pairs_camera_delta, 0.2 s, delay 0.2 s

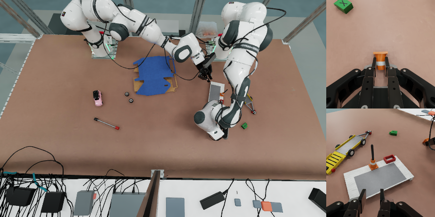R 344 -216 938, 59 67 44, -64 72 -25, 28. L 417 181 908, 65 38 66, -25 92 -29, 20. Camera 932, 1 -32 -95

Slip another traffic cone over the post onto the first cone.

R: grip=-1 | L: position x=+2 y=-21 z=-20 rotation rx=+6.1 ry=+0.7 rz=+2.4 grip=-19
